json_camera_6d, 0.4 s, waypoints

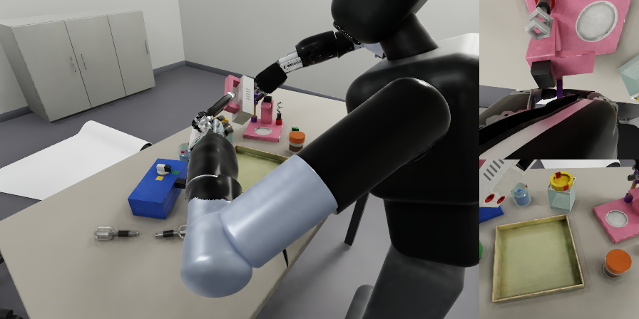R 60 -212 1012, -45 61 65, -41 51 -76, 7, tips 1 37 138, -7 62 129, -10 40 76, -28 43 76, -45 48 72. L -28 -135 673, 43 -66 61, -49 40 77, 21, tips -20 23 138, -11 62 126, 0 49 79, 16 48 69, 34 54 70. Camera 496, 0 -83 -56
{"right": {"position": [0.060, -0.212, 1.012], "rotation": [0.797, 0.604, -0.021, -0.406, 0.509, -0.759], "gripper": 0.007, "thumb": [0.001, 0.037, 0.138], "index": [-0.007, 0.062, 0.129], "middle": [-0.010, 0.040, 0.076], "ring": [-0.028, 0.043, 0.076], "little": [-0.045, 0.048, 0.072]}, "left": {"position": [-0.028, -0.135, 0.673], "rotation": [0.756, 0.636, 0.156, -0.493, 0.396, 0.775], "gripper": 0.021, "thumb": [-0.020, 0.023, 0.138], "index": [-0.011, 0.062, 0.126], "middle": [0.000, 0.049, 0.079], "ring": [0.016, 0.048, 0.069], "little": [0.034, 0.054, 0.070]}}

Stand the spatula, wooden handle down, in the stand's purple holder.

{"right": {"position": [0.060, -0.207, 1.016], "rotation": [0.799, 0.601, -0.022, -0.405, 0.511, -0.758], "gripper": 0.000, "thumb": [0.001, 0.037, 0.138], "index": [-0.007, 0.063, 0.129], "middle": [-0.010, 0.040, 0.076], "ring": [-0.028, 0.043, 0.076], "little": [-0.045, 0.048, 0.072]}, "left": {"position": [-0.028, -0.135, 0.673], "rotation": [0.755, 0.637, 0.155, -0.493, 0.396, 0.774], "gripper": 0.000, "thumb": [-0.021, 0.023, 0.139], "index": [-0.011, 0.061, 0.125], "middle": [0.000, 0.049, 0.079], "ring": [0.016, 0.048, 0.069], "little": [0.034, 0.054, 0.070]}}
